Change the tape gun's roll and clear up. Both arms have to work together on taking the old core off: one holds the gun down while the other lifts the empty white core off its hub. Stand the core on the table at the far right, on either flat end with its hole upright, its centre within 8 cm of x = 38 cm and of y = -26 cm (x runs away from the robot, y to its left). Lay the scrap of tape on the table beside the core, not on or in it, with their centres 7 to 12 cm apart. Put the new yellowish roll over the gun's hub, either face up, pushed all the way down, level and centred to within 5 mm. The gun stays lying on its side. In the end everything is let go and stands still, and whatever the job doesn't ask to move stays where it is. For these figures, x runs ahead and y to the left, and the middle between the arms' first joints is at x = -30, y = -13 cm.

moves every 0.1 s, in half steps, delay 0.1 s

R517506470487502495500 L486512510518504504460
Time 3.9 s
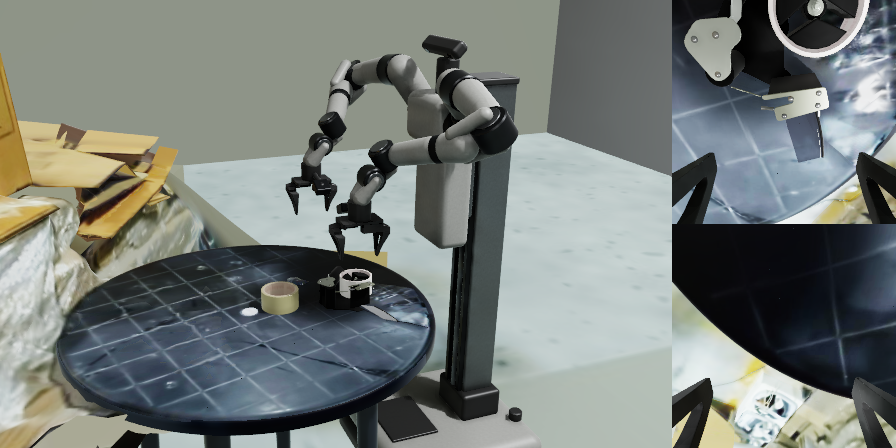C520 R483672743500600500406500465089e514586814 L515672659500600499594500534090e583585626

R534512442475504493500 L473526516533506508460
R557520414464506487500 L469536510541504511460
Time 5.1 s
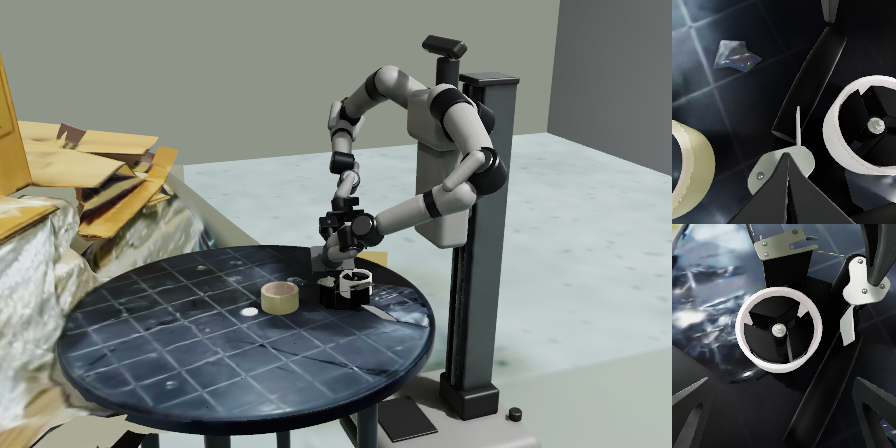C520 R510682696515573433403499478089e510613808 L495687671487571569598501518000e579607624

R512540462
R506530483e492516476
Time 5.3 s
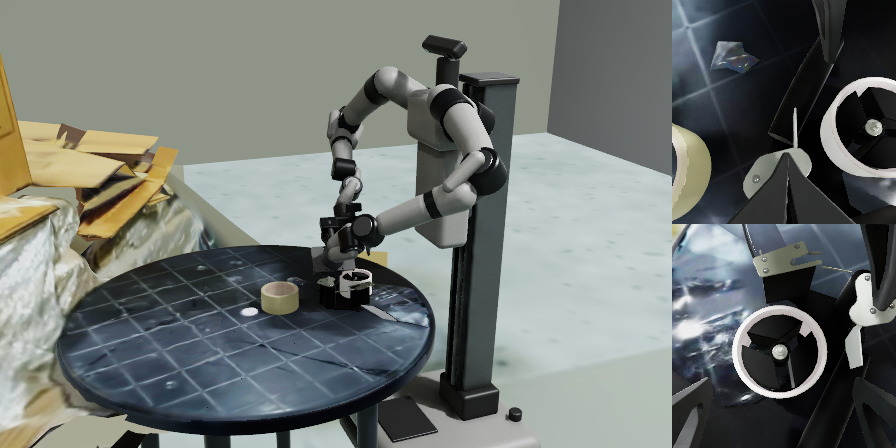C520 R511684690515572432403499478089e509619804 L496687671487571569598501518000e579607624

R504514495e493498489
R497502503
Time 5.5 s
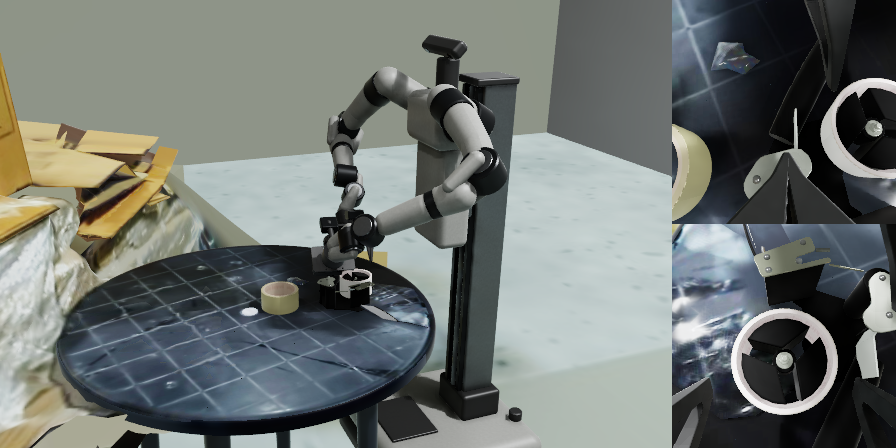C520 R513688688515572432403500478089e509623801 L496687671487571570598501518000e579607624

R492500504
R494502504
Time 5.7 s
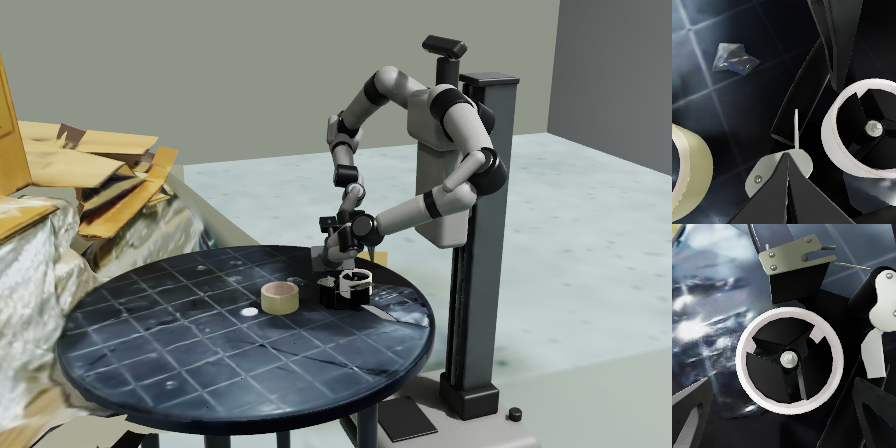C520 R514688688516572433403500477089e508622801 L495687671487570570598501518000e579607624

R495502502
R497502503
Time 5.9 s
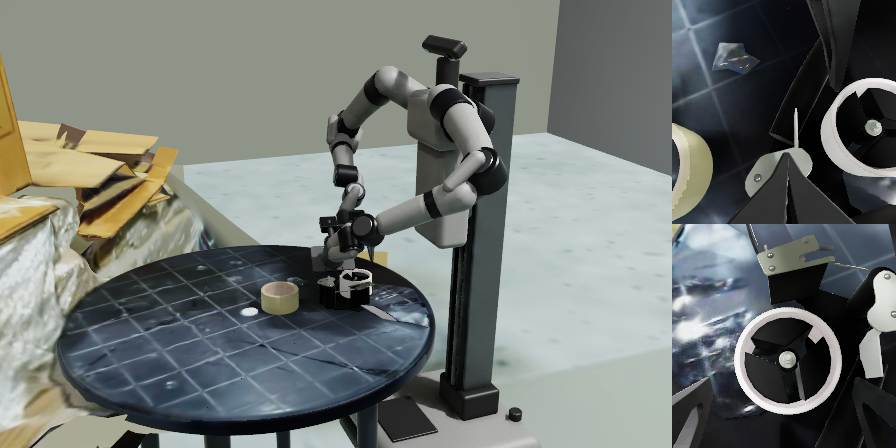C520 R513688688515572433403500477089e508622801 L496687671487571570598501518000e579607624

hold
hold
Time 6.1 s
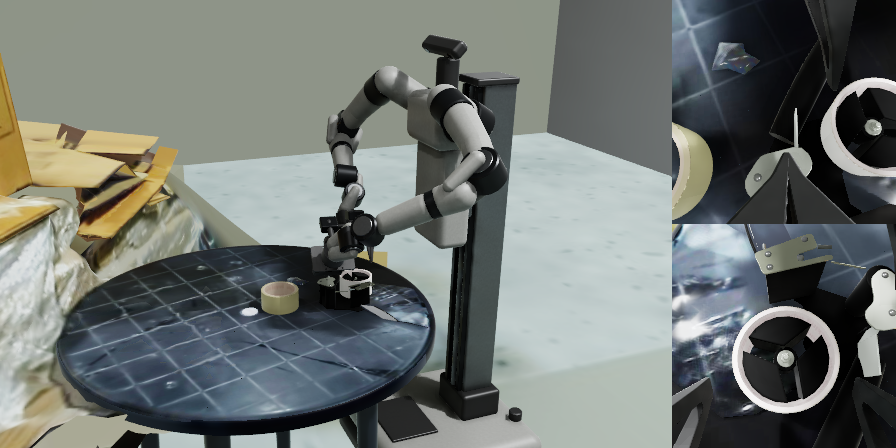C520 R513688688515572433403500478089e508622801 L496687671487571570598501518000e580607624

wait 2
R498518493 L501512504
R499536485 L500522506500502500500
R504544472 L501524504
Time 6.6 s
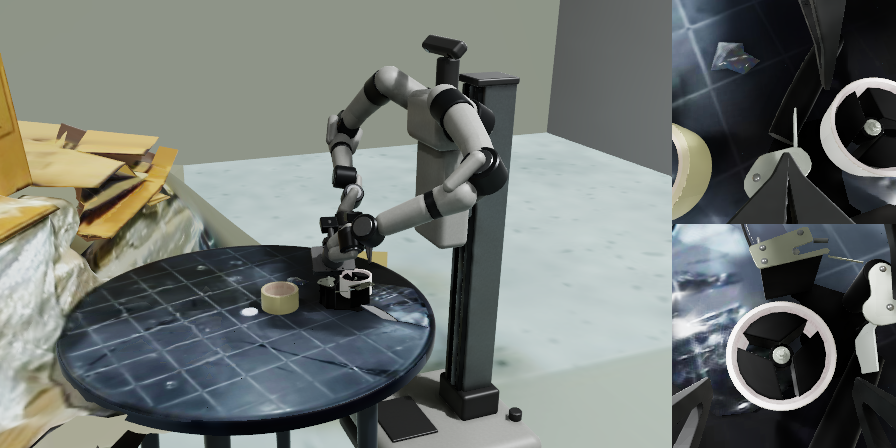C520 R512691688514573433402500478089e508623800 L496688671487570570598500518000e579607624

R514540461 L501520504
R514536461 L502516501
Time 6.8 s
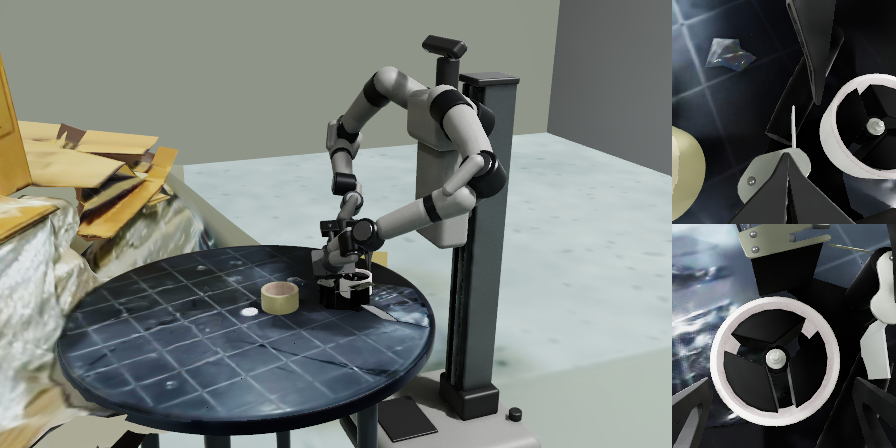C520 R512695686514573434402500479089e508626797 L496690672488570570598500517000e579609624

R514532462 L503516497498500499500
R510520474 L511526493496500494500
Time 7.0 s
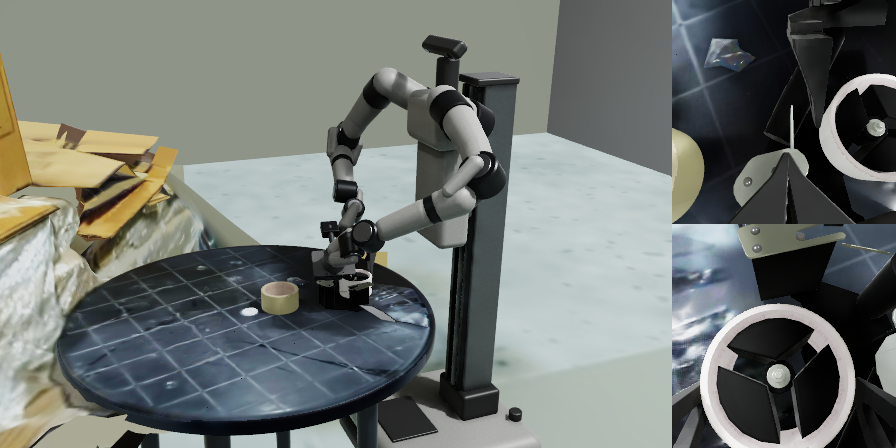C520 R513699683515573433402500478089e509630794 L496690672488570570599501517000e579609625

R509510482 L518534492495498492500
R505502491498498499477 L524544487493498489500
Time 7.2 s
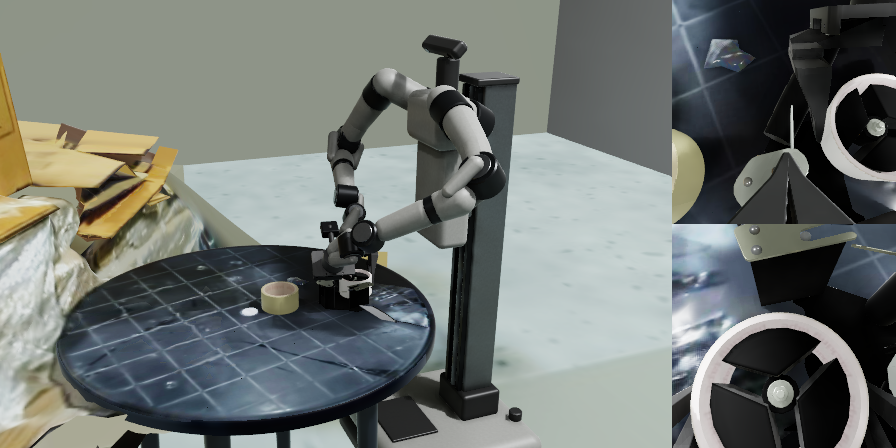C520 R514701681515573433402500478089e509632792 L496690672488570571599501516000e579609625

R502502494500500500477 L531552484492496486500
R501500496500500500484 L531552484492496486500
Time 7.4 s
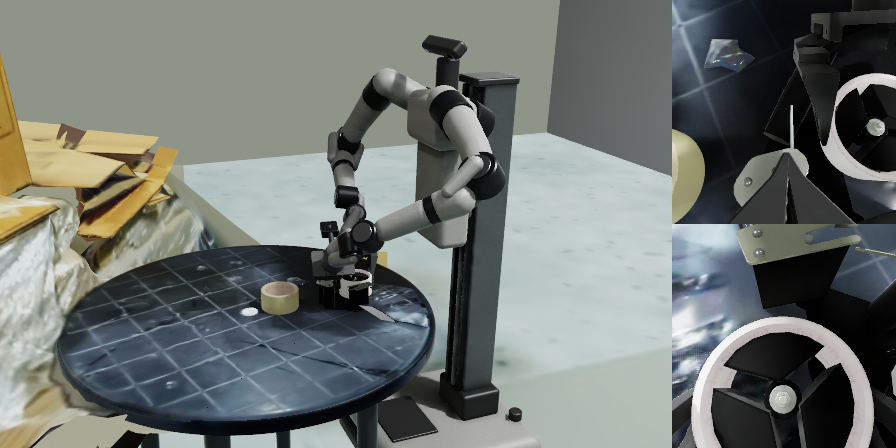C520 R514701680515573433402500478083e509632792 L496690672488570571599501516000e579609625

R501500496500500500484 L531552486492496486500
R502500494497500501484 L531550484492496486500
R501500496 L531550484492496486500
L531552486492496486500
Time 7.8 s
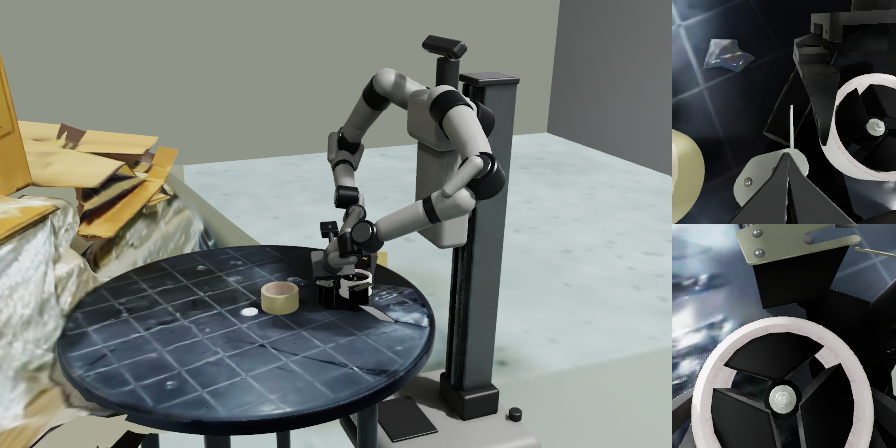C520 R514701680515573433402500478083e509632792 L496690672488570571599500516000e579609625

L531552486492496486500
L531550486492496486500
L531550484492496486500
R502492494 L531550486492496486500
R502486494 L531550486492496486500
R503480492 L531552486492496486500
R503474491 L531550486492496486500
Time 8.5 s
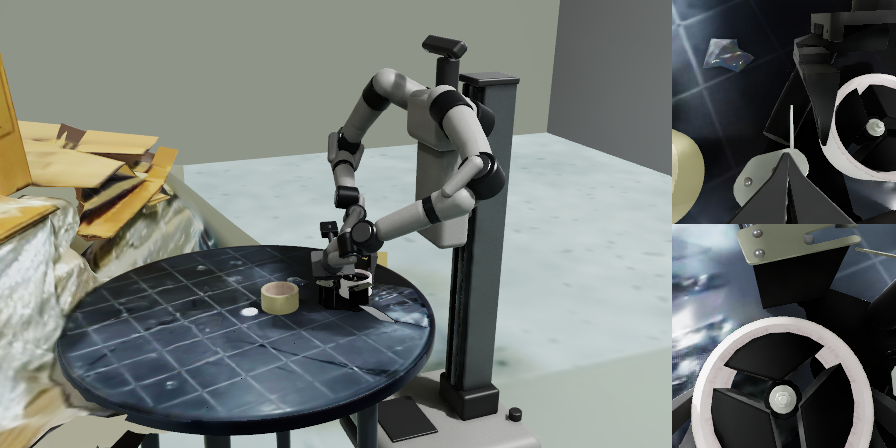C520 R514701680515573433402500478083e509632792 L496690672489570571599500516000e579609625

R503464491 L531552484492496486500
R503452491 L531550484492494486500
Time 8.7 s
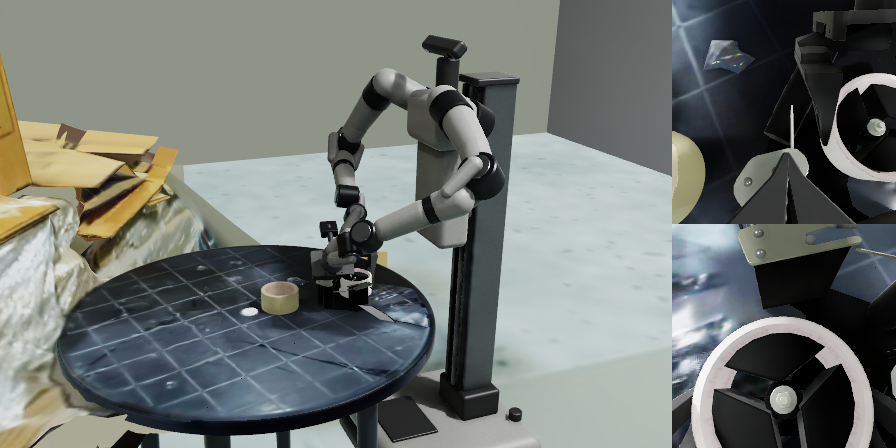C520 R514700680514574434402500479083e509632792 L496690672489570571599500516000e578610625

R501442492 L537562480490494486500e506510502
R497436490 L534554483492496486500
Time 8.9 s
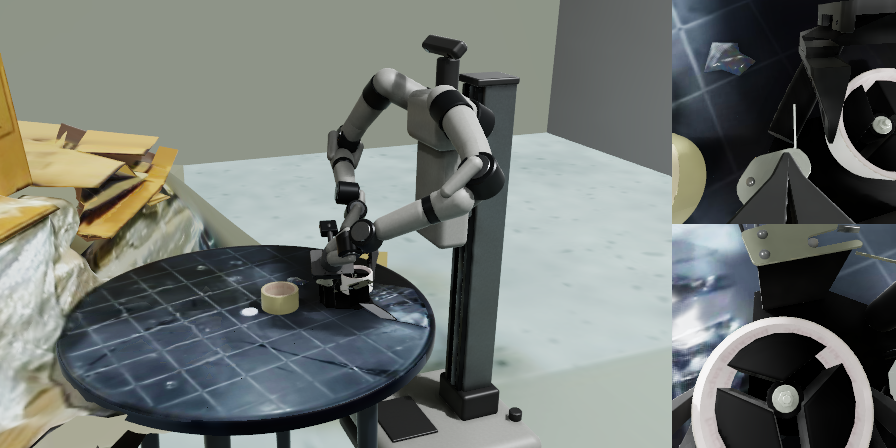C520 R515699681515574435402502479083e509631792 L496690672489570571599500515000e578610625

R497434490 L534552483492496486500
R500448500 L536562477490494486500e506512502
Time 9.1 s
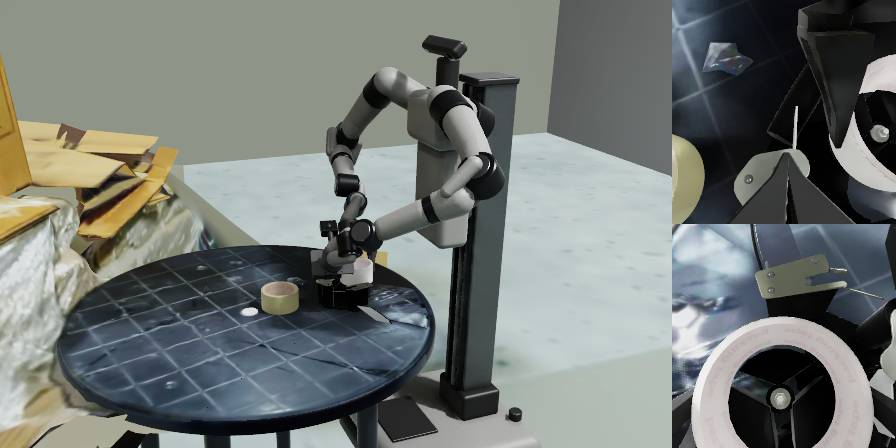C520 R514691679515572432402500478083e507629793 L496690673489570571599500515000e578610625

R499468504 L530552481491494488500
R499486502 L530550481491494488500
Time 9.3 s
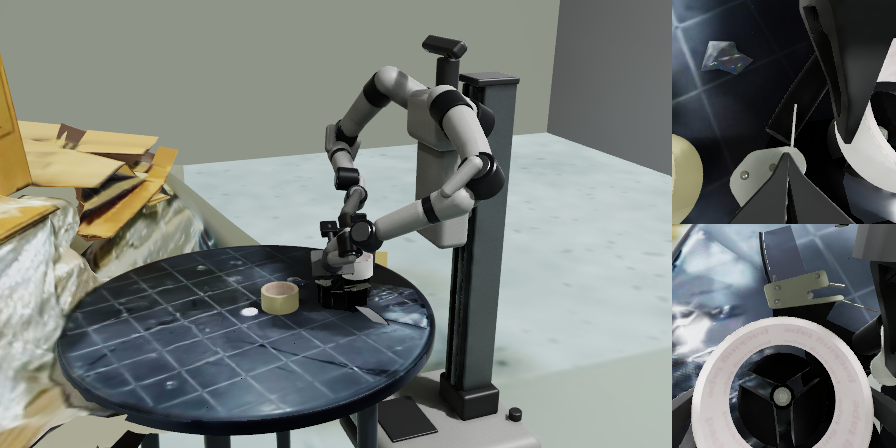C520 R514686679515572432402500478083e507627793 L496690673489570571599500515000e578610625

R501498504 L530550481491494488500
R503498503 L530550481491494488500
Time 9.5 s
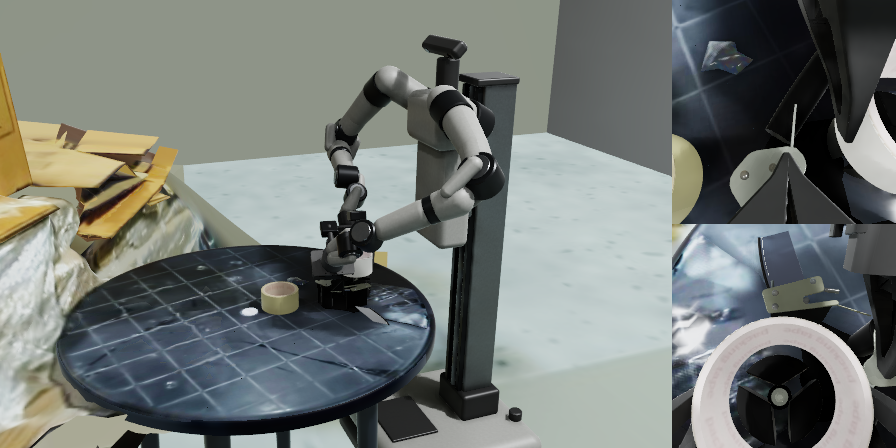C520 R514685679515572432402499478083e506627793 L496690673489570571599500515000e578610625

R504498501 L530550481491494488500
R504498501 L530550481491494488500
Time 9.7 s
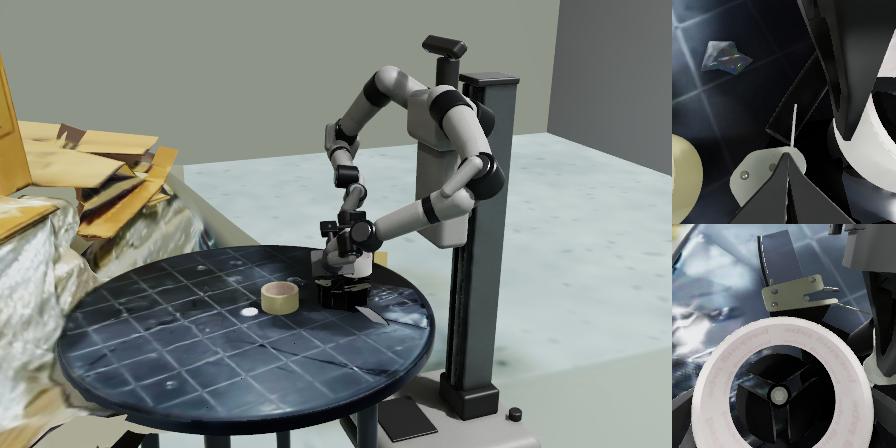C520 R514686679515572432402499478083e506627794 L496690673489570571599500515000e578610625

L530550481491494488500
L530550481491494488500
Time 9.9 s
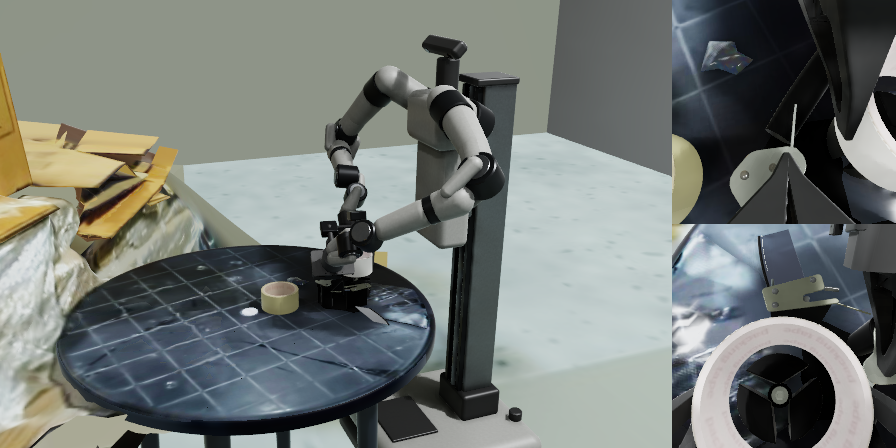C520 R514685679515572432402499478083e506627794 L496690673489570571599500515000e578610625

L530550481491494488500
L530550481491494488500
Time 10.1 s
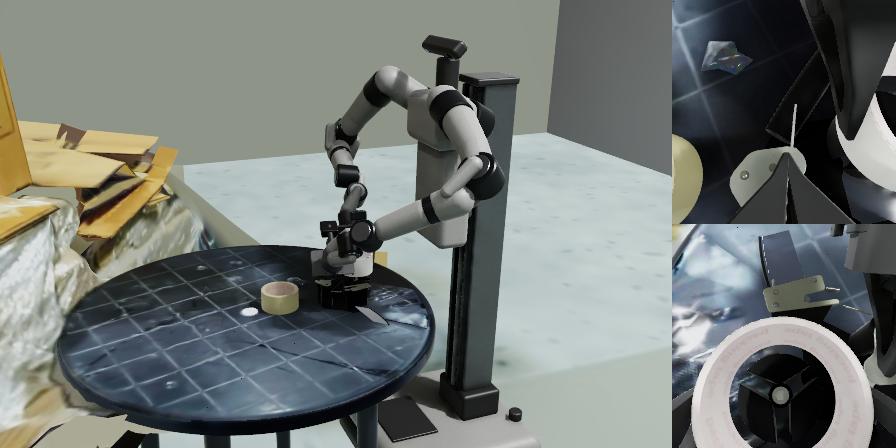C520 R514685679515572432402499478083e506626794 L496690673489570571599500515000e578610625

R478492520 L520536486495496492500
R456482539 L510520491497496497500
R424484545502506501490 L503502491498498499500
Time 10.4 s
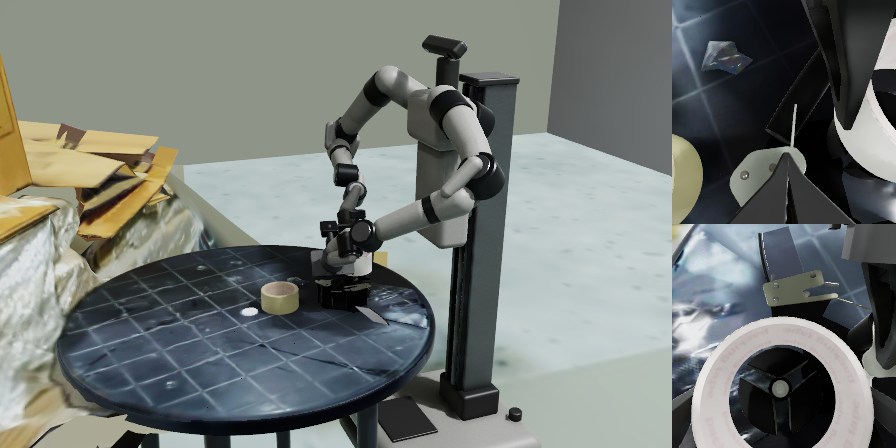C520 R512685682515572433402500479083e506625796 L496690673489570571599500515000e578610625

R413488539500512500490 L498486489497498501500
R401500526500522500490 L519462464497494501500
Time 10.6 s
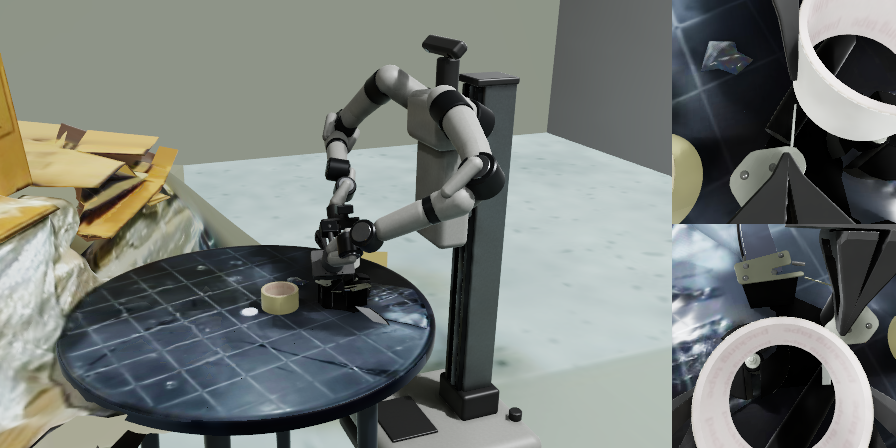C520 R504683686512573432402499482083e506620799 L496690672489570571599500515000e579609625

R385512524500532500490 L541442445499490502500
R374516520500536500490 L563446425497484501500
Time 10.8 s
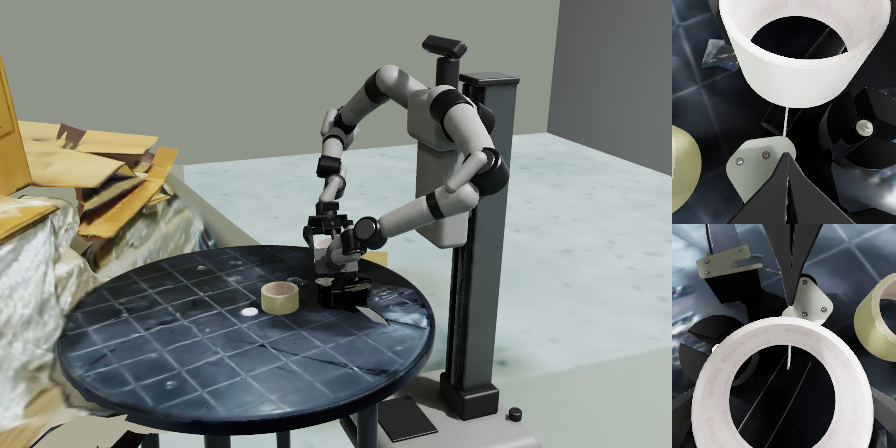C520 R494682688506572431401499490083e506619801 L499686669488570571599499517000e582605624

R376520519501536498490 L579464423496480501500
R375520516501534498490 L589470426496478499500
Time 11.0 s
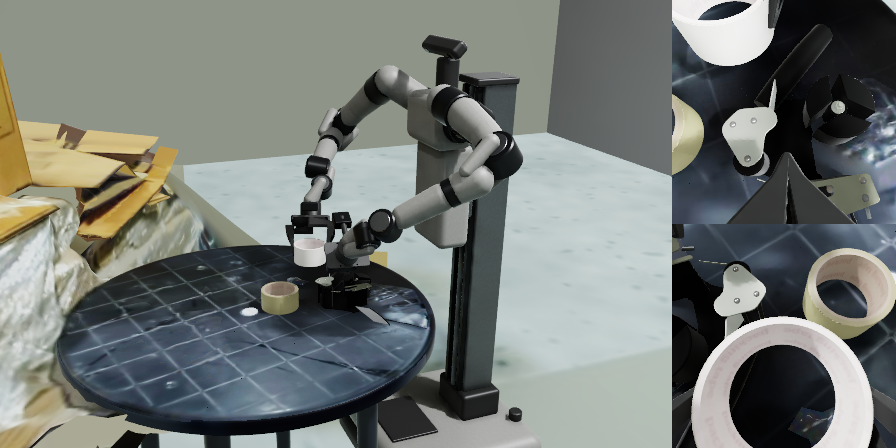C520 R480684691497573432400499503083e506619801 L506680662484570570597500522000e588595623

R378514509498534499490 L588468428498478499500
R377516510498534499490 L572472437497482501500
